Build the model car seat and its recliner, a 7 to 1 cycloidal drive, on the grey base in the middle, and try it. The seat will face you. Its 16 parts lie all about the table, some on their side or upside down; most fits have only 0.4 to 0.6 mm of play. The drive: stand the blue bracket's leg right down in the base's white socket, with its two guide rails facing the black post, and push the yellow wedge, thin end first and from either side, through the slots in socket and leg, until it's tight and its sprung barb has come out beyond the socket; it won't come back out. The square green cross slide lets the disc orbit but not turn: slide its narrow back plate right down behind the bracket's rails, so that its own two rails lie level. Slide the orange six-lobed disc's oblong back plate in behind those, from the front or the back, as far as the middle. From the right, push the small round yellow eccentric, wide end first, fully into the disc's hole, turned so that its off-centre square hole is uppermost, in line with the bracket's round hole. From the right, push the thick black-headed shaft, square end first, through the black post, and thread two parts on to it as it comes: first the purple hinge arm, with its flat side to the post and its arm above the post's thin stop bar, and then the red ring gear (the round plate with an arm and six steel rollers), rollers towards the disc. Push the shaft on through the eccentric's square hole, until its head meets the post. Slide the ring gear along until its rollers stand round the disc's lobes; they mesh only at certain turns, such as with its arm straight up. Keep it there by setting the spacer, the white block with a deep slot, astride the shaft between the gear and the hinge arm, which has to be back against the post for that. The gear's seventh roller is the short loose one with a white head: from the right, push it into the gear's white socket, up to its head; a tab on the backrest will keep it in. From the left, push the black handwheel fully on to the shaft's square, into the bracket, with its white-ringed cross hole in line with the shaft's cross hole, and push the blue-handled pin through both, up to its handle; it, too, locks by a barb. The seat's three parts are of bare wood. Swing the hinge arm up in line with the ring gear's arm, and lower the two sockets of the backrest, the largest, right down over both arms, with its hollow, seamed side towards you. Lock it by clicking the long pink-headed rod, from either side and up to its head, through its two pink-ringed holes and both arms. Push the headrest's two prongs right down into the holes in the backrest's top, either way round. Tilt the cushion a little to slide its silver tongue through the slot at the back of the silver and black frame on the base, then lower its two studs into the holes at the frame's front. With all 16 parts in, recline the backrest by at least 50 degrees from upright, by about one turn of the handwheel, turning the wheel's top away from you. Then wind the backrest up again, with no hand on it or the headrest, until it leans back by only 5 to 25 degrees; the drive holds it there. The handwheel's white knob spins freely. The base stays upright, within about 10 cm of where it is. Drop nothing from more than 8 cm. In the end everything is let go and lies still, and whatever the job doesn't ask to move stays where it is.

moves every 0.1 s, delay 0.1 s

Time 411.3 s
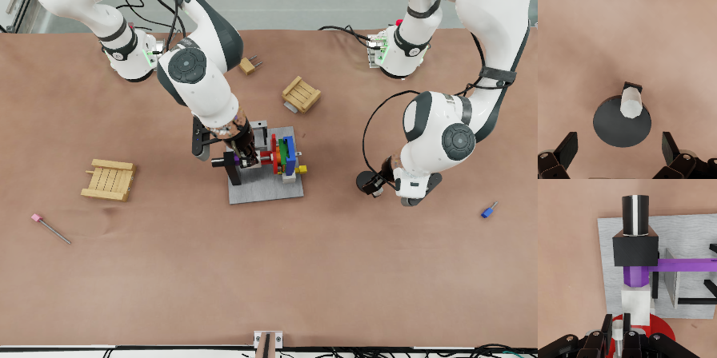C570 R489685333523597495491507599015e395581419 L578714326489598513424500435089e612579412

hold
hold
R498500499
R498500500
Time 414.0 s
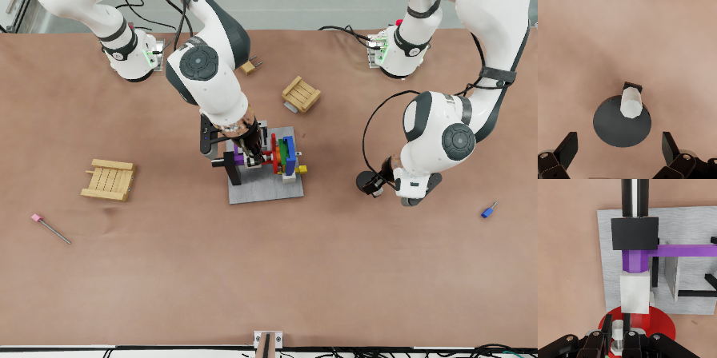C570 R493685333522597495490507599015e397582418 L578714326489598513424500435089e612579412

R511500501
R510501501
R511501501
R511501501
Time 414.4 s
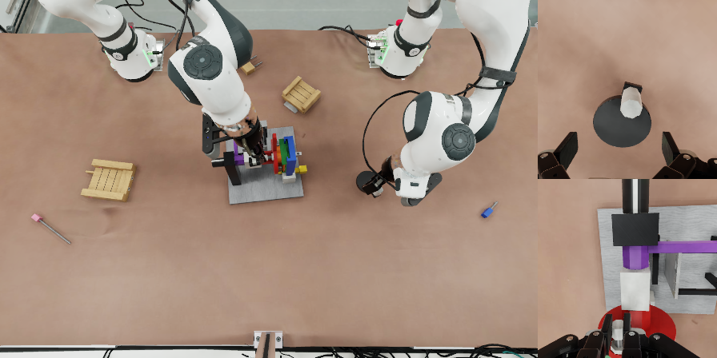C570 R494684333521598495490507599015e398583418 L578714326489598513424500435089e612579412

R511501501
R511501501
R510501501
R510501501
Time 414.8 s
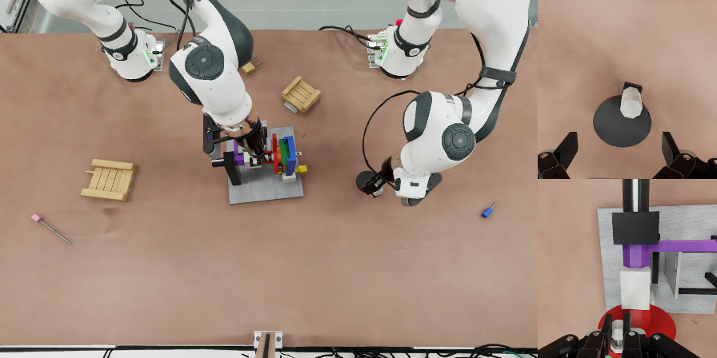C570 R494684333521598495490507599015e398583418 L578714326489598513424500435089e612579412

R510501501
R510501501
R509501501
R509501501
R509501501
R509501501
R509501501
R509501501
R509501501
R509501501
R506501501
R503501500
R503501500
R500501500
R498500500
R495500500
R493500499
R493500499
R493500500
R493500500
R493500500
R493500500
R493500500
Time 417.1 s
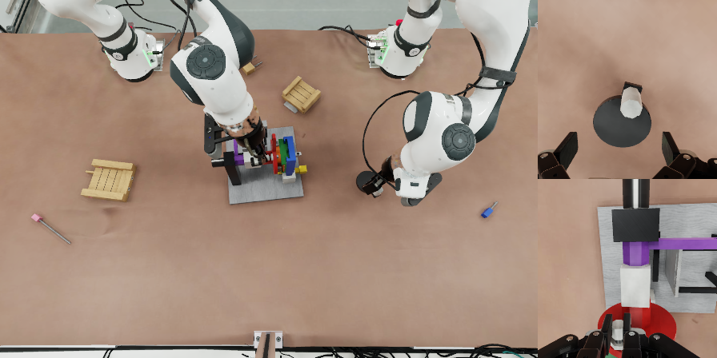C570 R495684333521598495490507599015e398583418 L578714326489598513424500435089e612579412

R493500500
R494500501
R495499503
R495499503
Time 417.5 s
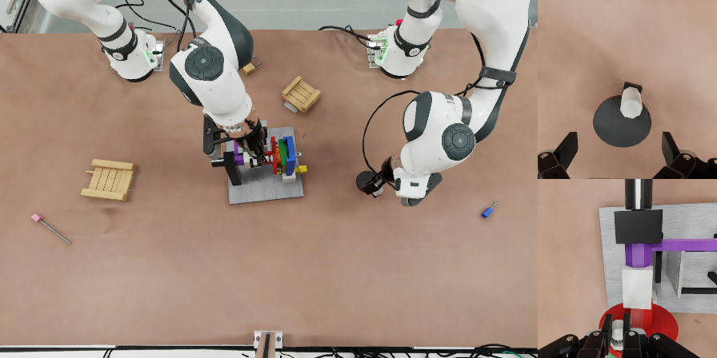C570 R494685332522597494491508599015e398583418 L578714326489598513424500435089e612579412

R495499503
R495499503
R495499503
R495499503
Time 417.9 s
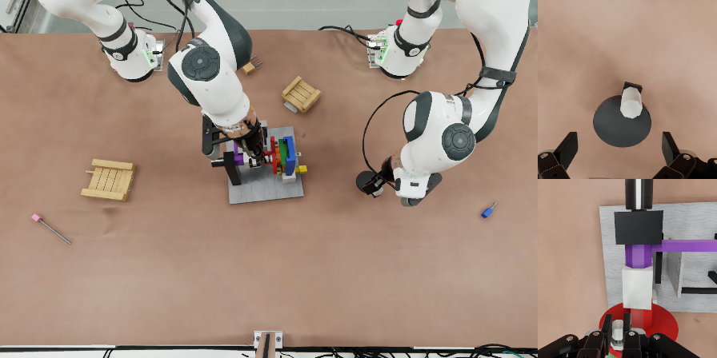C570 R494685333523597494491508599015e397583418 L578714326489598513424500435089e612579412

R496499502
R496500502
R496500501
R496500501
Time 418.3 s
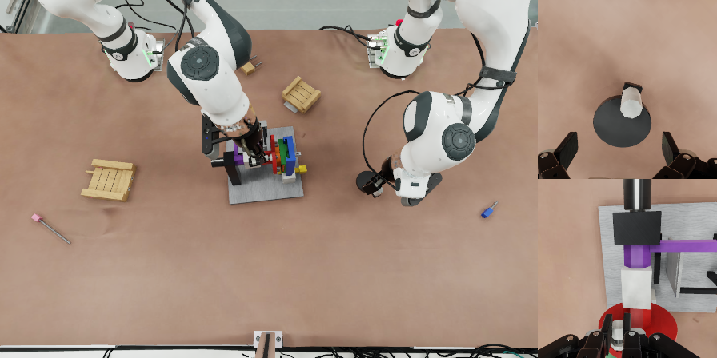C570 R494684333524597495490508599015e397583418 L578714326489598513424500435089e612579412

R497500501
R498500501
hold
R502499501
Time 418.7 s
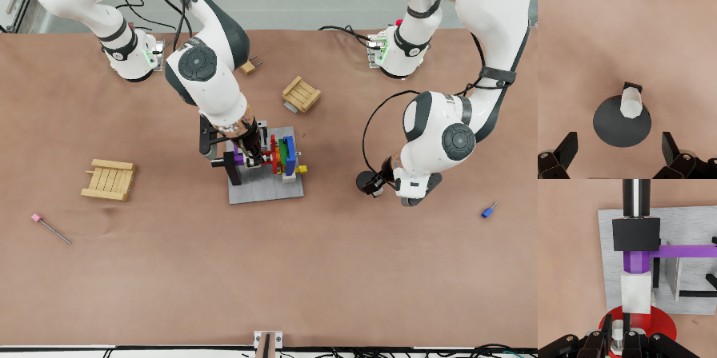C570 R492685333523597495491507599015e397582418 L578714326489598513424500435089e612579412

R506499502
R508499502
R508499502
R508499501
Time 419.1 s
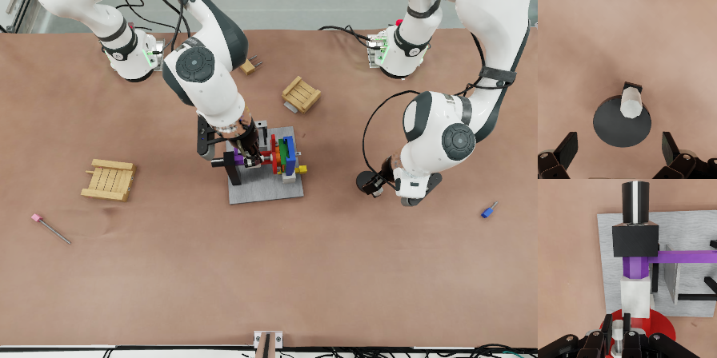C570 R491685333522597496490507599015e396582418 L578714326489598513424500435089e612579412

R507499500
R506500499
R504500498
R504500497
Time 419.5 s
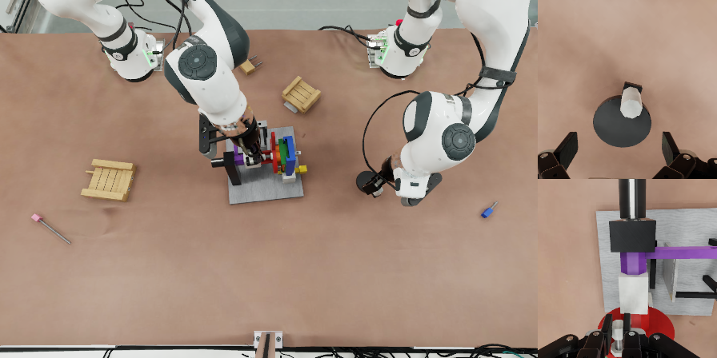C570 R492684334522597496490507599015e396582419 L578714326489598513424500435089e612579412

R504500497
R501500497498501499490
R499500497497501497490
R499501497497501497490
R499500497498501498490
R499500499
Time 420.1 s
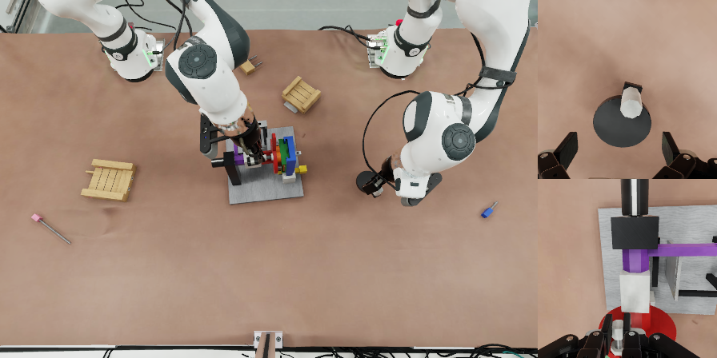C570 R493685333524597494490509599015e397582419 L578714326489598513424500435089e612579412

hold
R500499500
R501499500
hold
R502499500
R503499500
R503500500
R504500500
R505500500
R508500500
R510500500
R511500500
R510500500
R510500500
R510500500
R510500500
R510500500
R510500500
R510500500
R510500500
R510500500
R510500500
R510500500
R510500500
R510500500
R510500500
R510500500
R507500500500501500490
R504500500501501500490
R503499500
R500499500
R498499500
R497499500
R495499500
R496499500
R496499500
R496499500
R496499500
R496499500
R496499500
R496499500
R496499500
R497499500
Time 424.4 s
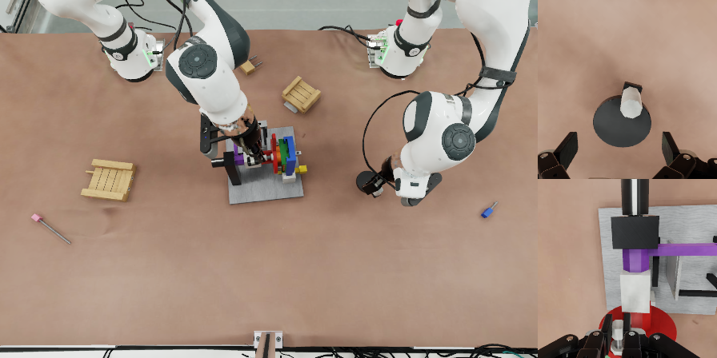C570 R493685333524597494490509599015e397582419 L578714326489598513424500435089e612579412

R497499501
R498499501
R498499501
R498499501
R498499501
R499499501
hold
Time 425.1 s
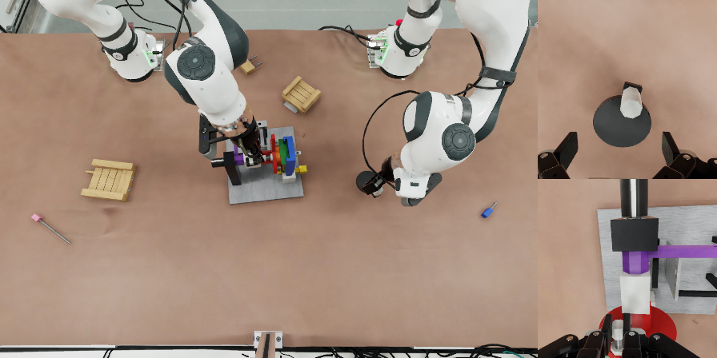C570 R492685333524597494491508599015e396582419 L578714326489598513424500435089e612579412

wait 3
R499500500501499499490
R498501499501499498490
hold
R500500499
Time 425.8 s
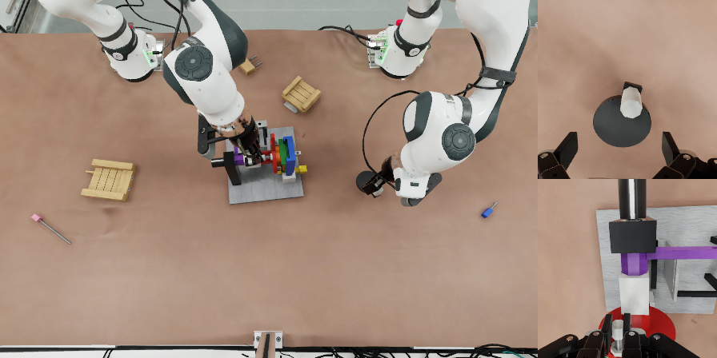C570 R492685333524597495491507599015e396582419 L578714326489598513424500435089e612579412

hold
R504500500
R504500500
R505500500
R505500500
R506500500
R506500500
R507500500
R508500499
R508500499
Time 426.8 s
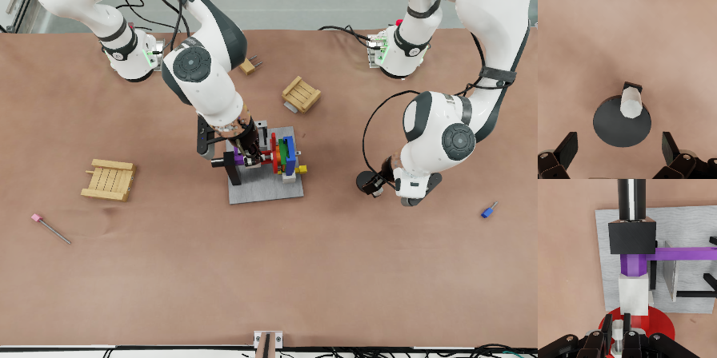C570 R492685334525597496491507599015e396581419 L578714326489598513424500435089e612579412

R511500499
R514500500
R514500499
R516500499
R517500499
R517501499
R516501499
R516501498
R516501498
R516501498
R516501498
R515501498
R515501498
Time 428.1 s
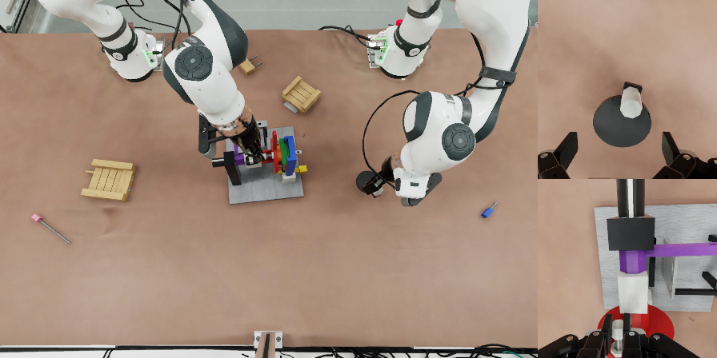C570 R493684334525597496490506599015e396582419 L578714326489598513424500435089e612579412

R514501498
R514501498
R514502498
R514502498
R514502498
R514502498
R514502498
R514502498
R514502498
R510501498497500500490
R507500499496499501490
R504500499495499501490
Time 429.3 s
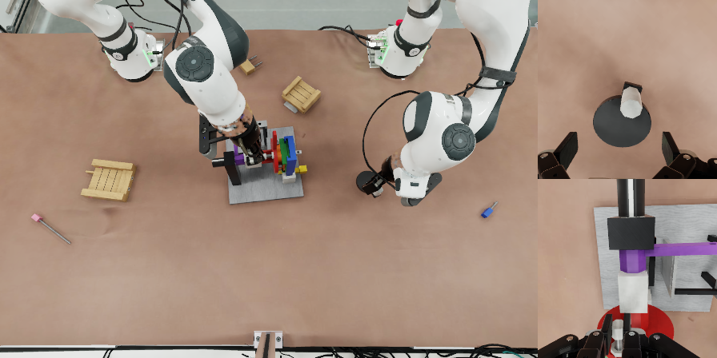C570 R493684334524597497490506599015e396582418 L578714326489598513424500435089e612579412

R503500499494499501490
R500500499495499501490
R497500499495500501490
R495500499496500500490
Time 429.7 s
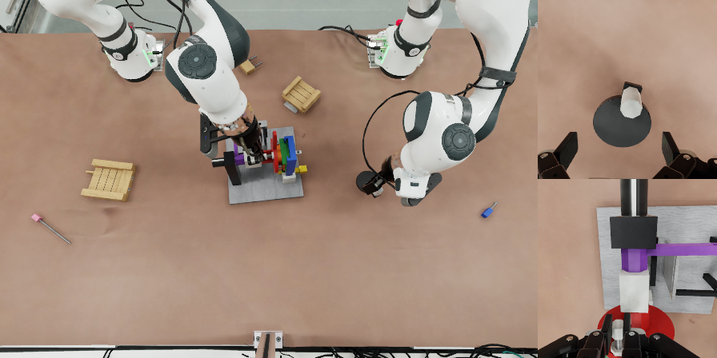C570 R493684334524597495489508599015e396582419 L578714326489598513424500435089e612579412

R494500499496500500490
R494500499496500500490
R493500499496500500490
R493500499496500501490
R493500499496500501490
R493500499496500501490
R493500499496500501490
R493500500497500501490
R493499500
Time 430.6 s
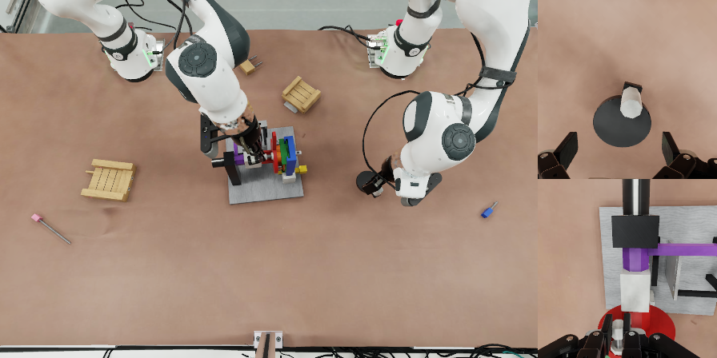C570 R493684334524597493488510599015e396582419 L578714326489598514424500435089e612579412

R493499500
R493500500
R494500499
R495500499
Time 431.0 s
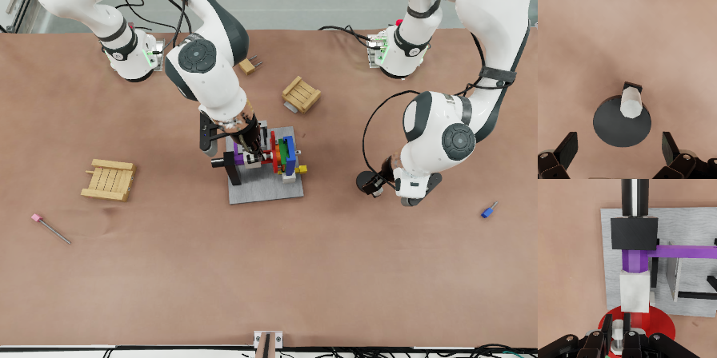C570 R493684334524597492488511599015e396581420 L578714326489598513424500435089e612579412

R496500499
R498500500
hold
hold
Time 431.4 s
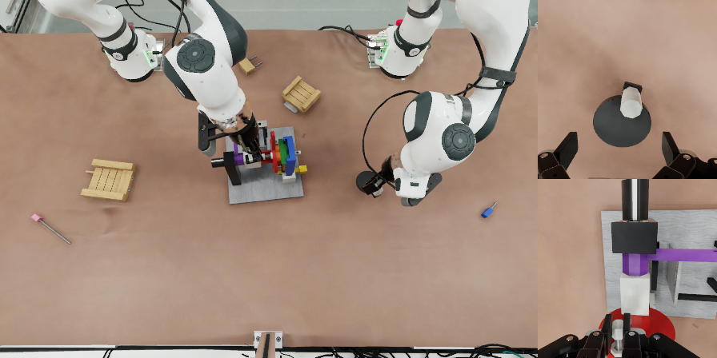C570 R492684334523597492489511599015e396581420 L578714326489598513424500435089e612579412

hold
R498500500500500498490
R497501499499499496490
R498501499499499496490
R500501500500499497490
R504500501500499497490
R506500501500499497490
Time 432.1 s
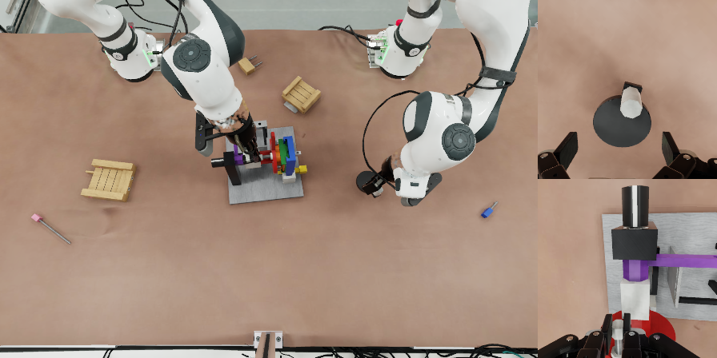C570 R490684334523597491489512599015e395580421 L578714326489598514424500435089e612579412

R507500501500499497490
R508500501500499497490
R509500501500499497490
R509500501500499497490
R510500502500499497490
R511500502500499497490
R512500502500499497490
R512500502500499497490
R515500502500499497490
R518500502500499497490
R519500502500499497490
R520500502500499497490
R521501501
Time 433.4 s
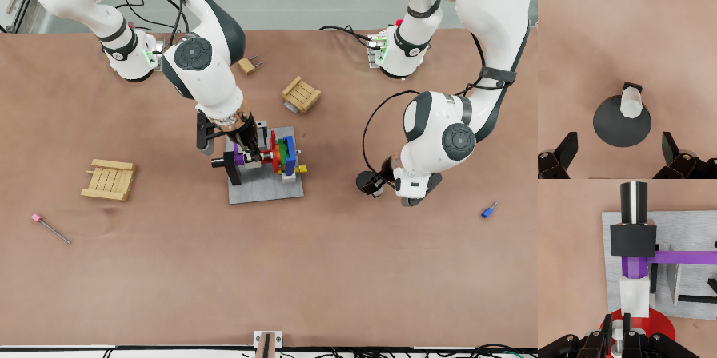C570 R491684334524597490489513599015e395580421 L578714326489598513424500435089e612579412

R521501501
R521501501
R520501500
R520501500
R520501500
R519501500
R516501500
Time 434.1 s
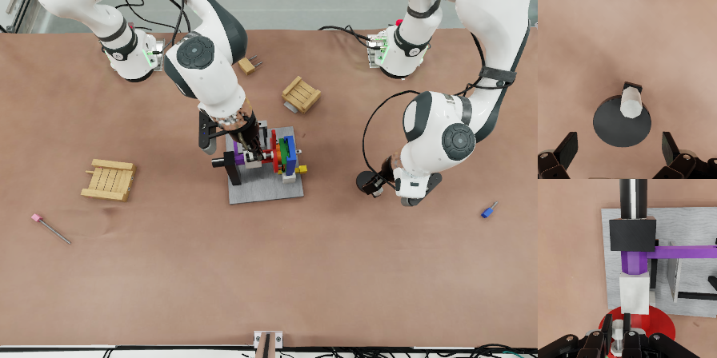C570 R493684335524596490489513598015e396580421 L578714326489598514424500435089e612579412

R513501500
R513501500
R513501500
R512501500
R512501500
R512501500
R512501500
R512501500
R512501500
R512501500
R512501500
R508501500501499499490
R505500500501499500490
R503500500
R500500500
R498500499
R496500499
R495500499
R495500499
R495500499
R495500499
R495500499
R495500499
R495500499
R495500499
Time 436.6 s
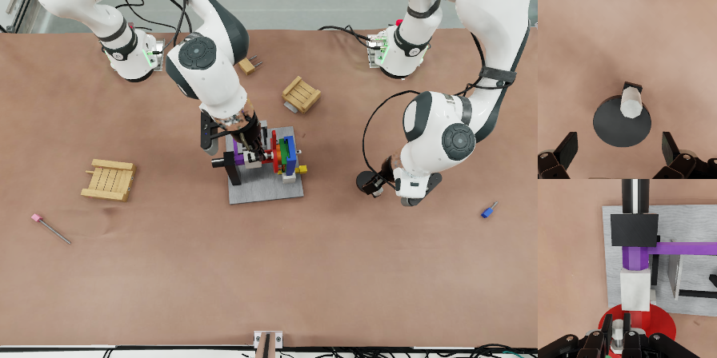C570 R493684334525596490488513598015e396581421 L578714326489598514424500435089e612579412

R496500500
R496500500
R497500500
R497500500
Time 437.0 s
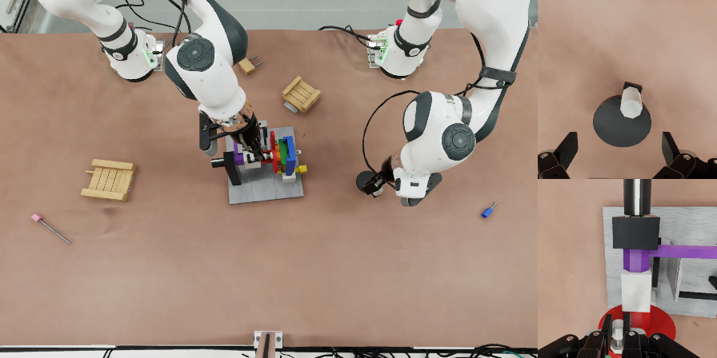C570 R493684334525596491487513598015e396581420 L578714326489598514424500435089e612579412

R498500500
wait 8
R498500500500500499490
R497501500500500498490
R497501500
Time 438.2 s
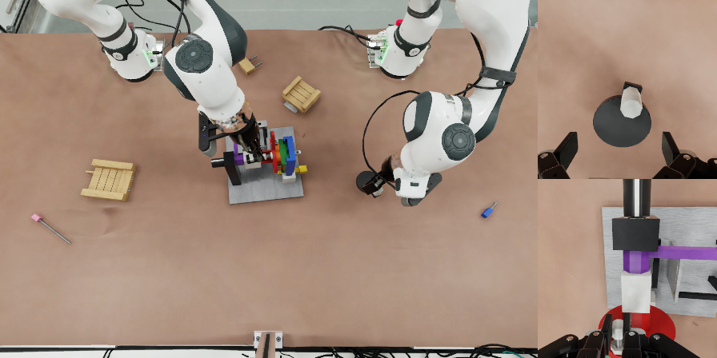C570 R492684334525596492488512599015e396581420 L578714326489598514424500435089e612579412

R498501500
R500500500
R501500501
R502500501
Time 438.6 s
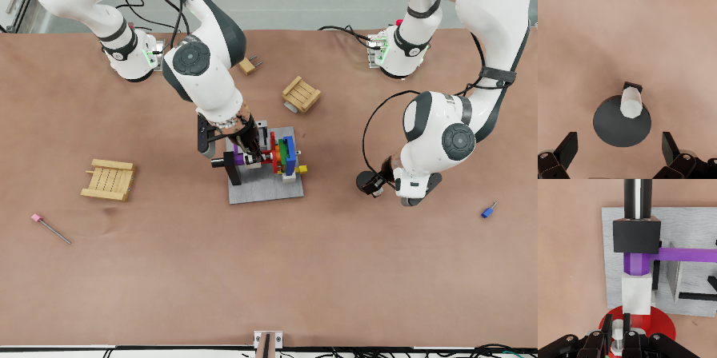C570 R492684334526596492487511599015e395581420 L578714326489598514424500435089e612579412

R503500501
R504500501
R504500502
R505500502
R506500502
R506500502
R507500502
R510500502
R513500502
R513500502
R514500502
R515500501
R515501501
R514501501
R514501501
R514501501
R514501501
R513501500
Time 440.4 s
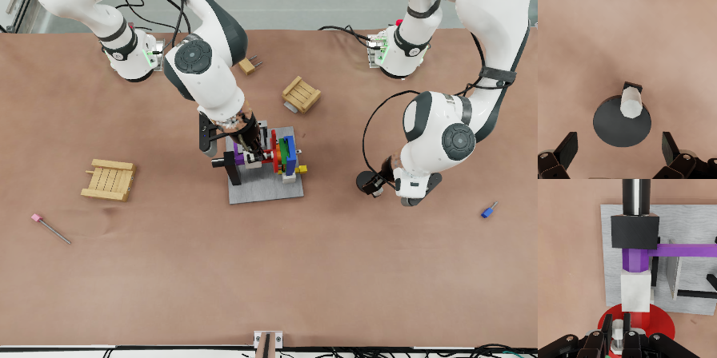C570 R493684335526596492487511598015e396580420 L578714326489598514424500435089e612579412

R513501500
R512501500
R512501500
R512501500
R512501500
R512501500
R512501500
R512501500
R512501500
R510501500498501502490
R508500500497501505490
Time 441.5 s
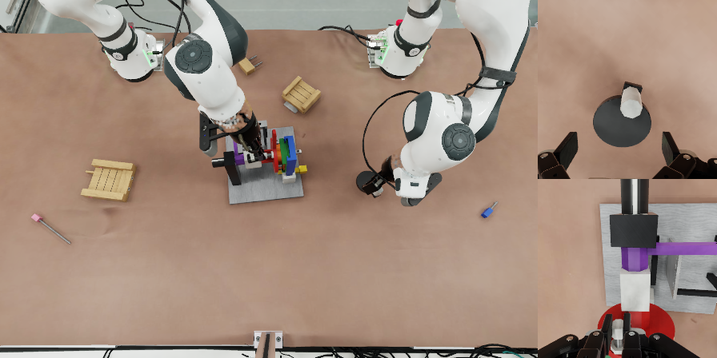C570 R493684335526596492488511599015e396581420 L578714326489598514424500435089e612579412

R507500500497501507490
R506500499498501507490
R504501499499500506490
R501501498499500505490
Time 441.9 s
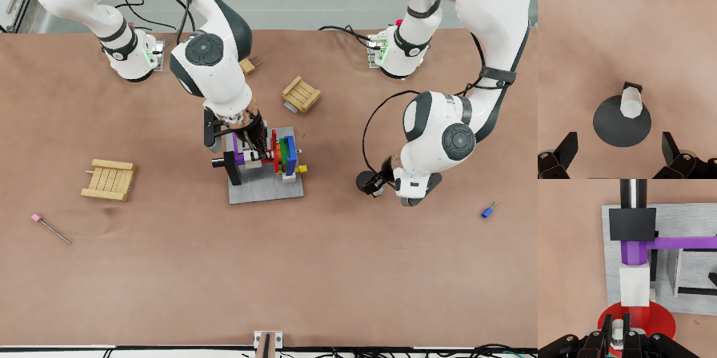C570 R495684335522597490489513598015e397581421 L578714326489598514424500435089e612579412

R499501498499500503490
R496502498500500502490
R496502498500500501490
R497502498500500500490
R498502498
R499502498
R500502498500500502490
R501501499500500503490
R501501499500500504490
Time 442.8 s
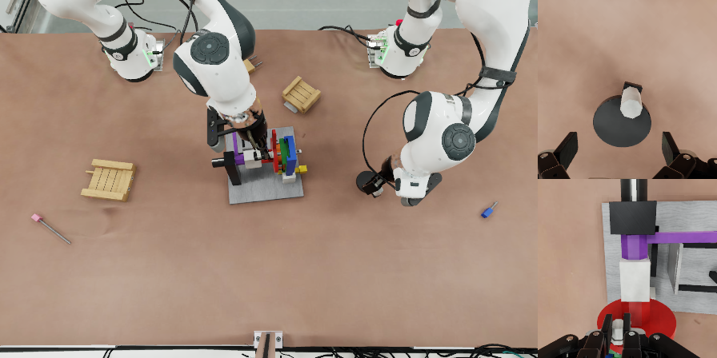C570 R496684335521597490488513598015e398582421 L578714326489598514424500435089e612579412

R502501499499500503490
R503502499500500501490
R503502499500500499490
R503502499
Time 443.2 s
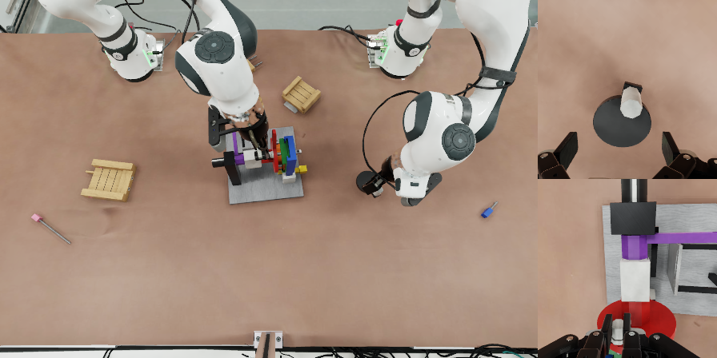C570 R496683335519598489488513598015e399582420 L578714326489598514424500435089e612579412

R503502499
R503502499
R503502499
R503502499
R503502499
R503502499
R503502499
R503502499
R503502499
R503501500
R503501500
R503501500
R503501500
R503501500
R503501500
R503501500
R502501500
hold
R500501500
R500501500500500500531
R500501500500500500531
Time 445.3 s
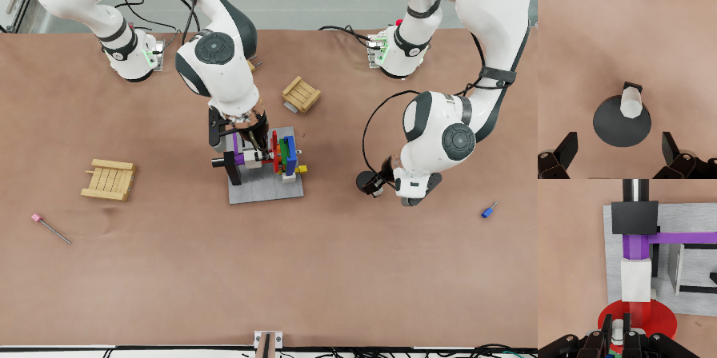C570 R497684335520597489488513598015e399582420 L578714326489598513424500435089e612579412

R500501500500500500531
R497501499500500501520
R492500497500500501507
R492499498
